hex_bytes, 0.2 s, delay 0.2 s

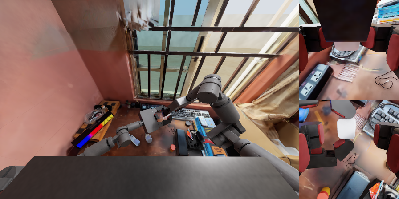R 183 591 472, -16 91 37, 91 -1 42, 106. L 181 631 489, 83 25 51, 37 44 -82, 24. Base. Head 0 43. Camera 795, 0 68 73, 100 0 0

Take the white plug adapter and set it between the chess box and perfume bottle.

7FF7FE77180080080000B800800800800800800DCA800800800800800
